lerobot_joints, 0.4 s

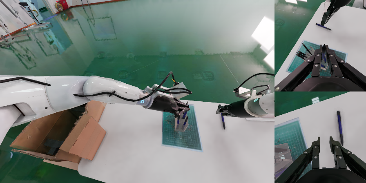R joints 115 -61 -121 51 -80 -43 125, 609 -296 117, 41 1 -91, -21 -97 -11, 24. L joints -107 58 99 -80 67 25 -53, 522 -86 245, 34 -72 -60, -91 -41 -2, 9. Camera 215 21 707, 61 26 -75, 25 -96 -12
{"right_j1.pos": 115.2, "right_j2.pos": -61.0, "right_j3.pos": -120.7, "right_j4.pos": 51.0, "right_j5.pos": -79.8, "right_j6.pos": -43.0, "right_j7.pos": 125.1, "right_grip.pos": 26, "left_j1.pos": -107.0, "left_j2.pos": 58.2, "left_j3.pos": 99.3, "left_j4.pos": -80.4, "left_j5.pos": 67.5, "left_j6.pos": 25.1, "left_j7.pos": -52.6, "left_grip.pos": 9}

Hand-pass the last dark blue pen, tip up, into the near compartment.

{"right_j1.pos": 111.0, "right_j2.pos": -60.4, "right_j3.pos": -124.4, "right_j4.pos": 51.0, "right_j5.pos": -87.5, "right_j6.pos": -34.0, "right_j7.pos": 127.0, "right_grip.pos": 27, "left_j1.pos": -114.7, "left_j2.pos": 64.3, "left_j3.pos": 107.1, "left_j4.pos": -80.1, "left_j5.pos": 74.4, "left_j6.pos": 24.2, "left_j7.pos": -73.1, "left_grip.pos": 0}
